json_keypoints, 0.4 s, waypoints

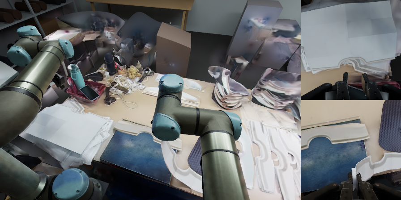R 283 -72 268, 0 0 -100, -22 -97 0, 9. L 409 580 304, 2 0 -100, 18 98 0, 28. Camera -68 -112 866, 66 20 -72, 29 -96 0
{"right": {"points": [282.9, -71.7, 388.2, 286.5, -57.8, 268.2, 280.0, -86.0, 268.2]}, "left": {"points": [407.5, 580.1, 424.0, 413.6, 603.7, 304.1, 405.1, 556.9, 303.9]}}

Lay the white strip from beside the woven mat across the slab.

{"right": {"points": [323.8, 75.6, 307.2, 326.6, 85.1, 187.2, 321.6, 65.6, 187.2]}, "left": {"points": [407.7, 580.0, 424.0, 413.8, 603.8, 304.1, 405.2, 556.7, 303.9]}}
